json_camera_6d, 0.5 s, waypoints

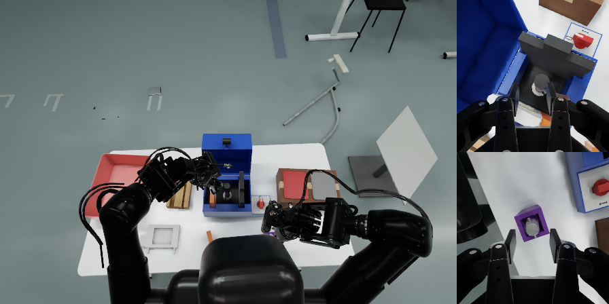R 167 306 943, -16 44 89, 29 -84 46, 43. L -34 110 1021, 47 21 86, 42 80 -42, 36. Camera 1157, -1 -49 -87
{"right": {"position": [0.167, 0.306, 0.943], "rotation": [-0.943, -0.333, -0.010, 0.291, -0.836, 0.465], "gripper": 0.043}, "left": {"position": [-0.034, 0.110, 1.021], "rotation": [0.774, -0.561, -0.293, 0.420, 0.802, -0.424], "gripper": 0.036}}

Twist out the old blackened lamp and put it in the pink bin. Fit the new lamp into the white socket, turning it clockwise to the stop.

{"right": {"position": [0.167, 0.306, 0.943], "rotation": [-0.943, -0.334, -0.009, 0.292, -0.836, 0.464], "gripper": 0.044}, "left": {"position": [-0.023, 0.135, 1.047], "rotation": [0.848, -0.440, -0.296, 0.268, 0.838, -0.476], "gripper": 0.036}}
